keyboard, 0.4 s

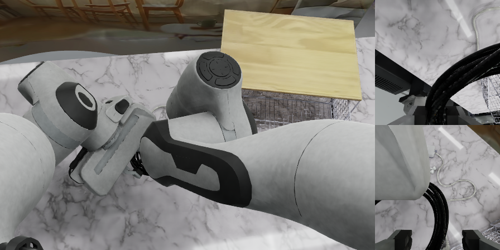R -27 717 356, -26 96 13, 50 1 87, 50. L -99 737 274, 62 70 -35, 50 -1 87, 17. Camera 960, 0 89 45, 100 0 0

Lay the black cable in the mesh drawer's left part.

R> a3 f10 w2 L> f1 s1 x17
